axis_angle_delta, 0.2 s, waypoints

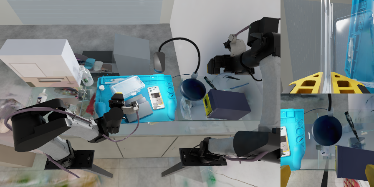R 280 -351 301, 47 2 -88, 0 -100 -2, 94. L 273 80 123, 98 -13 -14, -15 -5 -99, 8. Camera -114 2 762, 52 -3 -85, -2 -100 2

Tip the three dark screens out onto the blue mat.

right position: 0.0 0.0 0.0; rotation: -0.84 0.51 -0.19 0.3; gripper: 9.4
left position: 0.3 0.0 6.2; rotation: -0.52 0.78 -0.35 5.1; gripper: 0.0
